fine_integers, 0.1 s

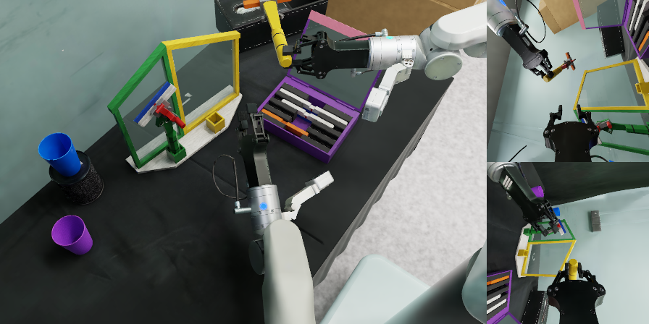R 493 -63 297, 82 57 -12, 15 -1 99, 22. L 504 47 226, 72 -59 37, 46 1 -89, 38. Camera 213 419 840, 33 -40 -86, -78 -63 0
49326,-6311,29695,10066,17295,16147,2183,50405,4670,22608,-3943,13293,-16912,3776

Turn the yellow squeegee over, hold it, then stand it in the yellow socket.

49078,-6876,30232,12078,16916,16579,0,50352,4184,23003,-2460,13934,-15666,3848
